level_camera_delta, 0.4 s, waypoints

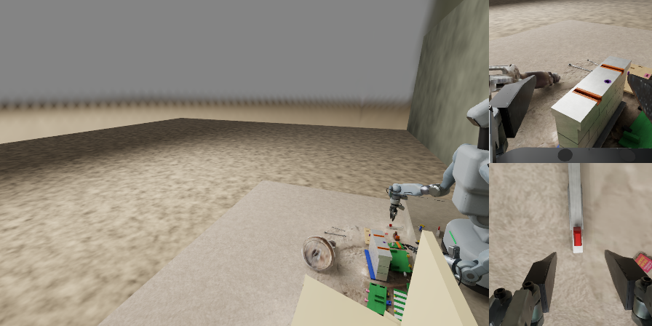R 1347 1119 2015, 0 100 0, -22 0 -98, 46. L 975 855 1250, -29 15 95, 96 3 29, 81. Camera 1219, 0 28 96, 100 0 0

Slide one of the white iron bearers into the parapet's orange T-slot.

R500500500500500500499 L508523490498500502499
